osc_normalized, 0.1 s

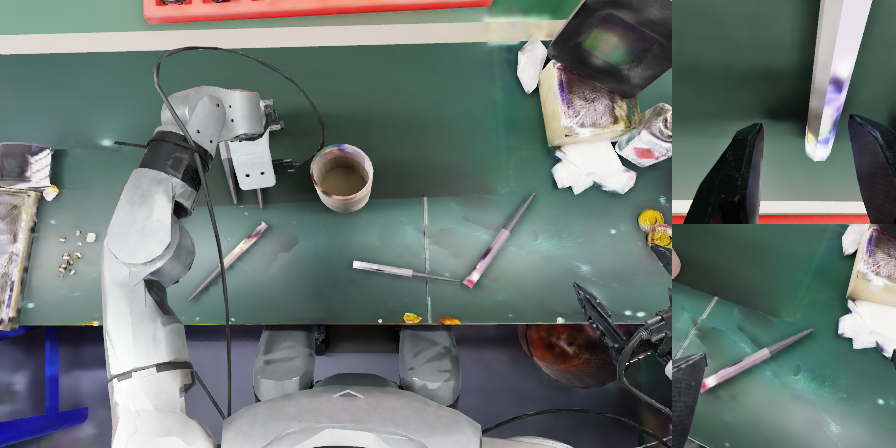R 164 -276 192, 74 32 -59, 40 -92 0, 82. L 389 134 18, 29 7 -95, -13 99 4, 36. Camera 156 -9 701, 12 4 -99, -1 -100 -4

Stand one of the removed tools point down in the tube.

[0.000, 0.000, 0.000, 0.000, 0.000, 0.000, -1.00, -0.002, 0.004, 0.000, 0.006, 0.002, 0.002, 0.42]
